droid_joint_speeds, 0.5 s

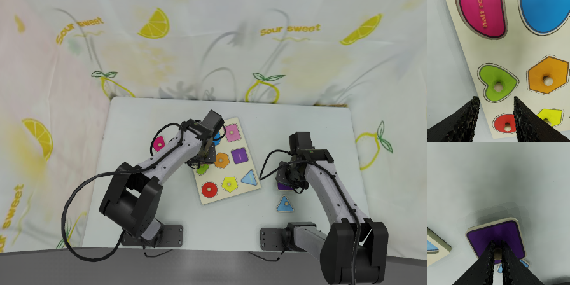R joints 3 76 42 -56 0 20, 192 -220 47, -1 -1 -100, -30 -96 1, 9. L joints -30 96 64 -56 0 -38, 252 81 61, 2 -2 -100, 12 -99 2, 41. Camera -5 42 910, 36 -1 -93, 3 -100 2

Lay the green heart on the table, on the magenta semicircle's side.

[0.01, -0.01, -0.02, 0.02, 0.00, 0.01, 1.00, 0.00, 0.00, -0.01, 0.01, -0.01, 0.00, 0.56]
